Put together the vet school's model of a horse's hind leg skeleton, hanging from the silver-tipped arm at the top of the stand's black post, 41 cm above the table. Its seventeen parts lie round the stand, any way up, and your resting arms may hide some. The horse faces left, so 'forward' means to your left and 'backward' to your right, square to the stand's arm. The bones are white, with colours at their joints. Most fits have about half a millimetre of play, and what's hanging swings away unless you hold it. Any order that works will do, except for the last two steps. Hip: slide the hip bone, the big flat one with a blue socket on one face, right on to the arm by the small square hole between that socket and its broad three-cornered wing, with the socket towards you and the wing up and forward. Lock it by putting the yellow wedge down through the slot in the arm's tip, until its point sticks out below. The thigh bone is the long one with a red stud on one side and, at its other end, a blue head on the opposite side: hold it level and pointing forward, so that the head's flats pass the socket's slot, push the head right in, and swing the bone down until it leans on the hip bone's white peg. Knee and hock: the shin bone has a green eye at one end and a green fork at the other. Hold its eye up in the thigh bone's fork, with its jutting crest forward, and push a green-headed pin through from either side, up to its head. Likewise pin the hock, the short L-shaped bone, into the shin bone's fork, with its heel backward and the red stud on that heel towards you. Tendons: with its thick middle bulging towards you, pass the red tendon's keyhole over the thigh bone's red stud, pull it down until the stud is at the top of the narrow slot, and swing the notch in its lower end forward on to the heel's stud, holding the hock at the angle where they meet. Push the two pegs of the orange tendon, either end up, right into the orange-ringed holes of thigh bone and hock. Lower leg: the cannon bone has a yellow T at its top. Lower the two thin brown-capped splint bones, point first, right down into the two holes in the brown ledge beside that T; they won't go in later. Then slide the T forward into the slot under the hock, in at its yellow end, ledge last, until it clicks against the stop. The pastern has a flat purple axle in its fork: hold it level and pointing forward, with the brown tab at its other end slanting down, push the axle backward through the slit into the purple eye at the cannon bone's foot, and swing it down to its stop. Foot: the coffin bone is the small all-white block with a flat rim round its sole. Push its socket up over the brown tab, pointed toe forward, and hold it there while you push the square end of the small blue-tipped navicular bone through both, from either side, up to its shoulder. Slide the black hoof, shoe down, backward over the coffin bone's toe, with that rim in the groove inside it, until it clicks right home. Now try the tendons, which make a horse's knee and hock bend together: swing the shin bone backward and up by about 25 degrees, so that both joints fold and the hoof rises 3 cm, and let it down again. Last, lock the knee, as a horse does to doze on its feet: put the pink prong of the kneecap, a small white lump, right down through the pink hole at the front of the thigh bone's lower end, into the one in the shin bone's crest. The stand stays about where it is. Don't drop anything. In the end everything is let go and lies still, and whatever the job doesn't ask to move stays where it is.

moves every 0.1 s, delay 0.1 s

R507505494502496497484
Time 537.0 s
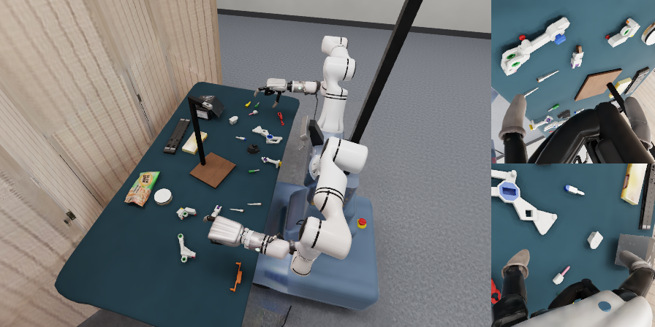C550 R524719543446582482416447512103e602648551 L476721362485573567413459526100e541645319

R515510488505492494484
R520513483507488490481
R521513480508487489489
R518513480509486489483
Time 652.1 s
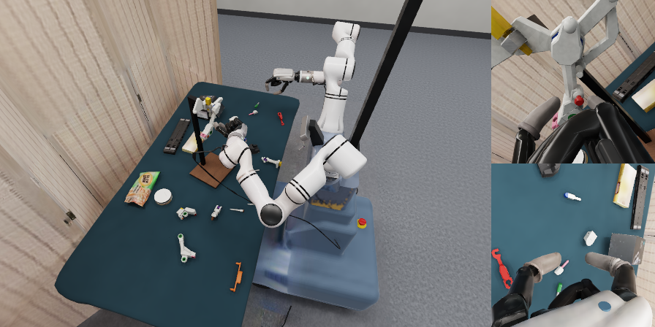C550 R531704542446582482416448512029e611633548 L471681454412515544542567562029e517667344

L505498497
L505498497
L504499497
L501499499
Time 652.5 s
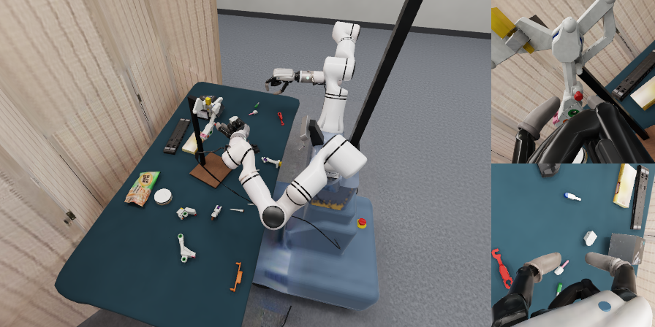C550 R531704542446582482416448512029e611633548 L474681453412515544542567562029e518667343

hold
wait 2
L509512496495502500500
L518526492489503501500
L527539487484505502500
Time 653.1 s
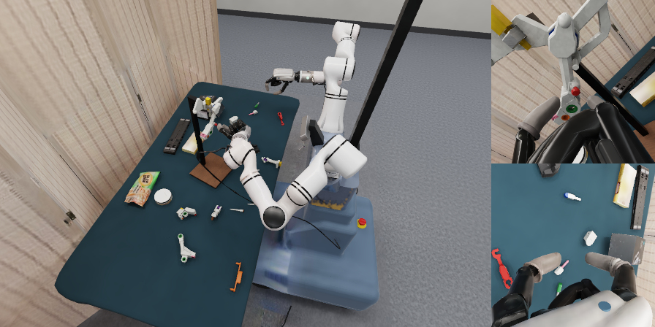C550 R531704542446582482416448512029e611633548 L476684452412517544543569558029e518666342

L529543484482507503500
L529544480481507502500
L527542479481507502500
L524539477481508503500
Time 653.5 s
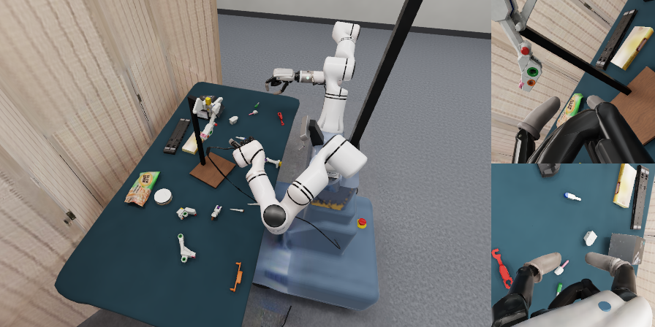C550 R531704542446582482416448512029e611633548 L487701445415526547545582536029e518662339

L522537475481508503500
L519536472481508503500
L517534471482509503500
L513532469482508503500
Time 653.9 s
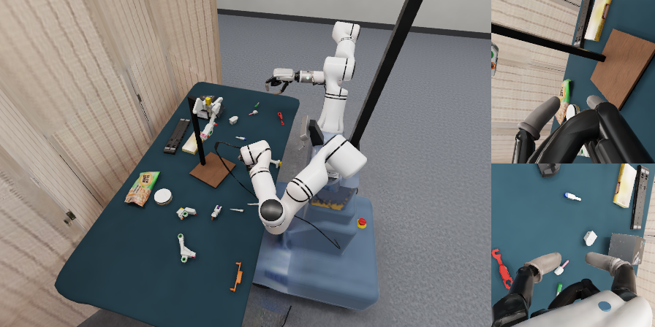C550 R531704542446582482416448512029e611633548 L495716435419535548544590508029e516658340

L511531468482508503500
L507528467482509503500
L505527466482509503500
L501525464482508503500
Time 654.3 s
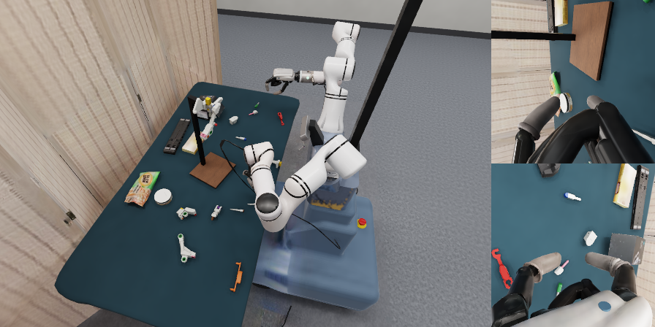C550 R531704542446582482416448512029e611633548 L499728422423544547539590480029e514655341

L499524462482508503500
L494521461481508503500
L492520461481508504500
L488517462482509504500e494501509
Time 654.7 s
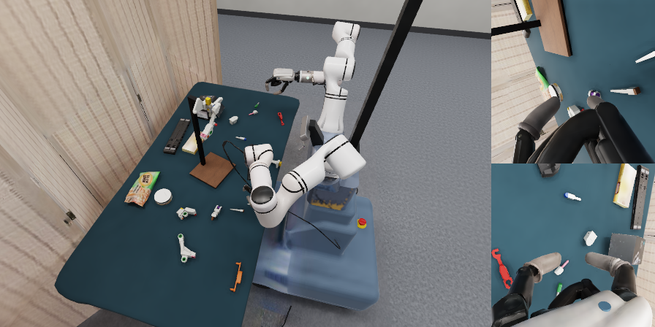C550 R531704542446582482416448512029e611633548 L498738407426553543532583454029e511653345

L487517461482509503500
L484515462482508503500
L483513462482508504500
L479510463483508504500
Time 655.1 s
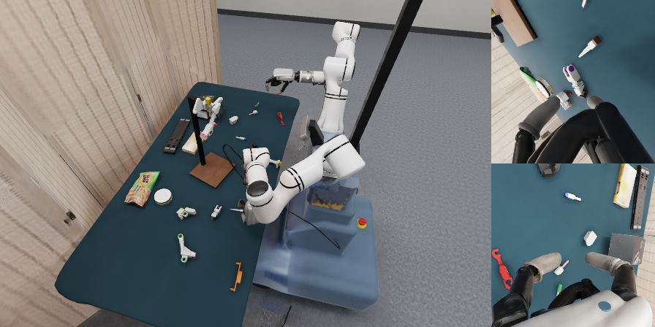C550 R531704542446582482416448512029e611633548 L493744391429559537521569431029e509653349

L477509463482508504500
L473507463482508505500
L473506465482509504500
L471504466482508504500
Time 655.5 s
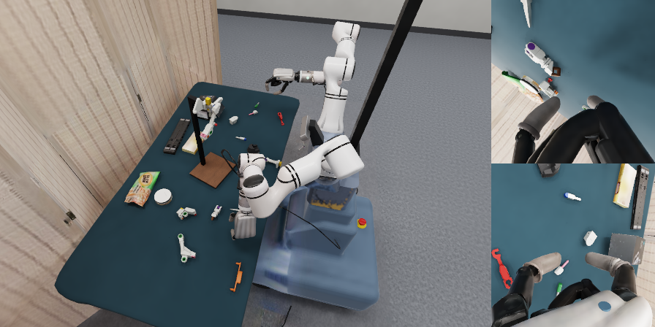C550 R531704542446582482416448512029e611633548 L483748376429564531508550414029e506653354

L469503468483508505500
L467501470483508505500
L466499471482508505500
L465497474482508506500
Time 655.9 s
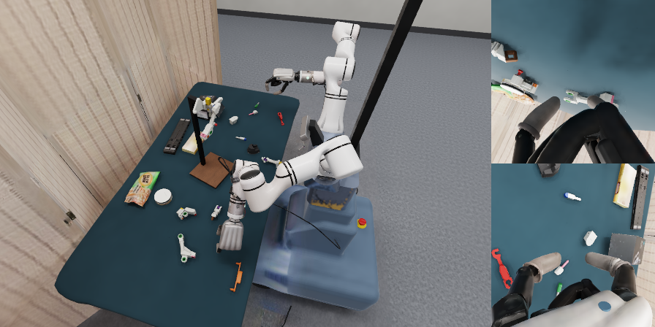C550 R531704542446582482416448512029e611633548 L470748363428566523495528404029e505655360

L465497476483508506500
L469496481485507505500
L472496485487506504500
L482509494493504502500
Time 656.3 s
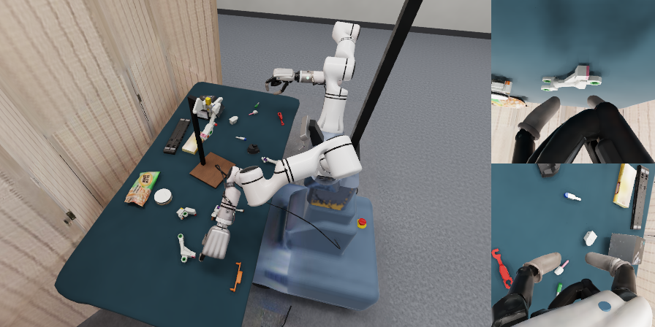C550 R531704542446582482416448512029e611633548 L457747353425565515484504401029e504660367

L490521500
L497521503
L498514501
L499507500
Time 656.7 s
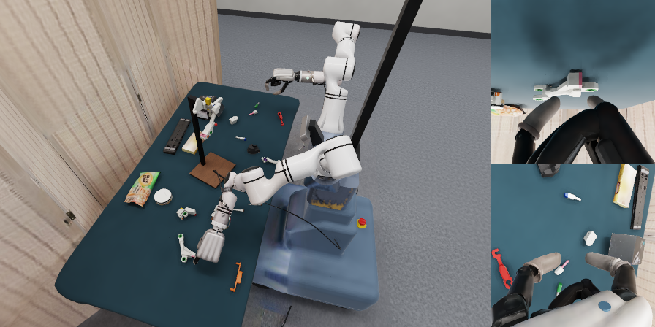C550 R531704542446582482416448512029e611633548 L452752353425564514482500402029e505665372

L500503500
hold
hold
L494510501
L487520502
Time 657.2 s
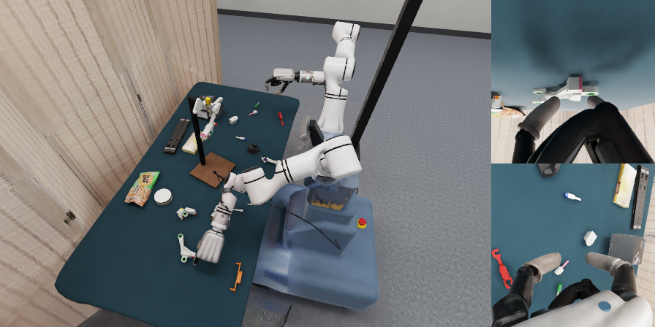C550 R531704542446582482416448512029e611633548 L452754352425564514482500402029e506667373

L486519505
L489514506
L494507504500499501467
L499503503501499501467
